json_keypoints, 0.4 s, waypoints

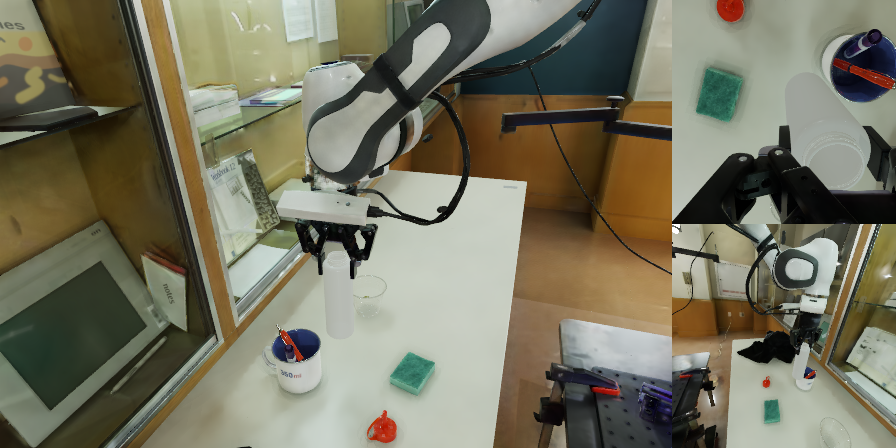R 586 -84 257, 2 1 -100, 100 8 2, 54. Camera 329 512 674, 35 -82 -45, -93 -36 -6
{"arm": {"points": [583.3, -84.8, 377.0, 549.0, -86.4, 256.3, 622.5, -80.7, 257.9]}}

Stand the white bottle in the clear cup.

{"arm": {"points": [599.4, -259.0, 368.5, 582.1, -260.3, 248.6, 616.1, -257.3, 248.5]}}
